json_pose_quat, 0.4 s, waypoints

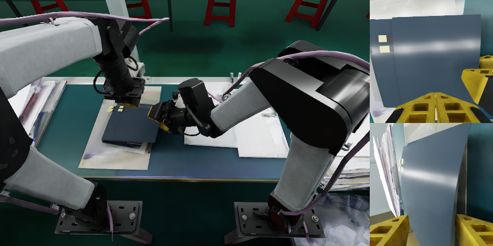R 278 105 55, 27 83 -49, -5 -50 -87, 43. L 284 165 128, 14 -2 -99, -12 -99 1, 0. Camera -84 -1 553, 58 2 -82, 2 -100 -1
{"right": {"position": [0.278, 0.105, 0.055], "rotation": [0.492, -0.859, 0.089, -0.108], "gripper": 0.043}, "left": {"position": [0.284, 0.165, 0.128], "rotation": [0.007, 0.996, -0.060, 0.070], "gripper": 0.000}}

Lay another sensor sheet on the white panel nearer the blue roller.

{"right": {"position": [0.276, 0.106, 0.051], "rotation": [0.487, -0.862, 0.094, -0.105]}, "left": {"position": [0.285, 0.164, 0.129], "rotation": [0.005, 0.996, -0.059, 0.068]}}
